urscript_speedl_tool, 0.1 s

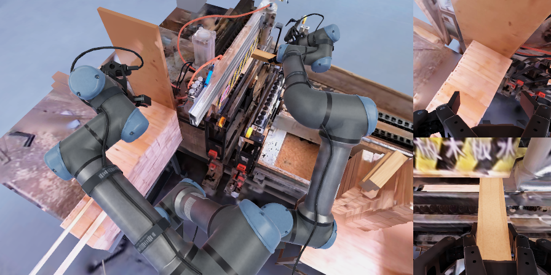R 321 857 948, -63 71 33, 46 0 89, 43. L -272 654 496, 1 89 46, 100 -3 3, 88. Camera 1172, -2 87 49, 100 2 0

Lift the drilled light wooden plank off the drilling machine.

speedl(in_tool([-0.012, 0.000, -0.045, 0.03, -0.17, 0.03]), a=5) # right
rq_move(247) # right
speedl(in_tool([0.000, 0.000, 0.000, 0.00, 0.00, 0.00]), a=5) # left
rq_move(0) # left
